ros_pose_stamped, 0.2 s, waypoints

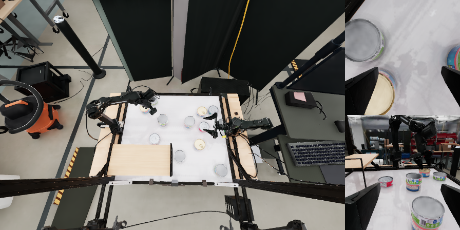R 10 -218 181, 11 99 -1, 99 -11 -1, 80. L 182 180 97, 23 -28 -93, -78 -62 -1, 79. Camera -305 -3 1023, 41 1 -91, 2 -100 -1
right_pose: {position: {x: 0.0096, y: -0.2182, z: 0.1808}, orientation: {x: -0.531, y: -0.471, z: -0.521, w: 0.474}}
right_gripper: {position: 0.0798}
left_pose: {position: {x: 0.1820, y: 0.1799, z: 0.0973}, orientation: {x: 0.886, y: -0.427, z: 0.165, w: 0.076}}
left_gripper: {position: 0.0787}

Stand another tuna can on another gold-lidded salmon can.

right_pose: {position: {x: 0.0097, y: -0.2183, z: 0.1810}, orientation: {x: -0.532, y: -0.471, z: -0.521, w: 0.474}}
left_pose: {position: {x: 0.2360, y: 0.2048, z: 0.0808}, orientation: {x: 0.936, y: -0.313, z: 0.153, w: 0.050}}
left_gripper: {position: 0.0798}
